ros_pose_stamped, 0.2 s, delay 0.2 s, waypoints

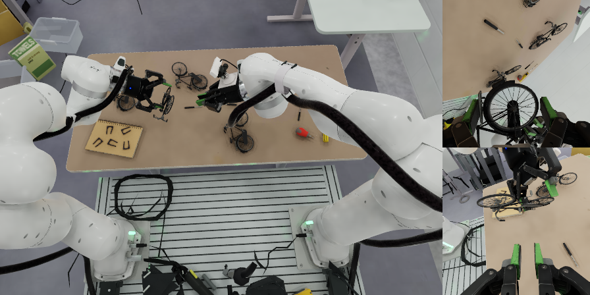R 408 49 219, 15 85 -50, 96 -24 -12, 17. L 466 179 162, 3 -82 -57, 66 -41 63, 76. Camera -143 4 1028, 41 -2 -91, -5 -100 0
right_pose: {position: {x: 0.4080, y: 0.0488, z: 0.2190}, orientation: {x: -0.700, y: -0.512, z: -0.358, w: 0.346}}
right_gripper: {position: 0.0168}
left_pose: {position: {x: 0.4662, y: 0.1792, z: 0.1624}, orientation: {x: 0.827, y: 0.321, z: -0.150, w: 0.436}}
left_gripper: {position: 0.0765}

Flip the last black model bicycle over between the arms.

right_pose: {position: {x: 0.4306, y: 0.0976, z: 0.2590}, orientation: {x: -0.523, y: -0.569, z: -0.500, w: 0.390}}
left_pose: {position: {x: 0.4762, y: 0.1787, z: 0.1924}, orientation: {x: 0.678, y: 0.422, z: -0.301, w: 0.521}}
left_gripper: {position: 0.0360}
